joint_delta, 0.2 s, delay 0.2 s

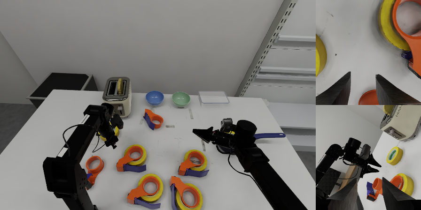R joints 9 73 59 -1 -62 47, 307 -114 265, 35 93 -9, 44 -25 -86, 31. L joints -3 99 92 -78 5 55, 333 275 108, 6 -10 -99, -83 -56 0, 31. Camera -65 38 802, 70 2 -72, 4 -100 2

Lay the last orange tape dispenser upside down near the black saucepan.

R500500500500500500501 L448552570517514434501
